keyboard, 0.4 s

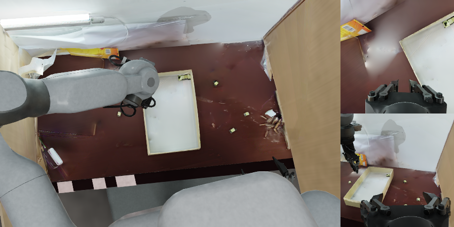R 228 1118 57, -32 51 80, 93 2 36, 89. L -110 1258 252, -12 99 5, 93 13 -35, 24. Camera 1340, 0 99 17, 100 0 0

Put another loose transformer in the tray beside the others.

L> a33 f8 s18 q7 l3
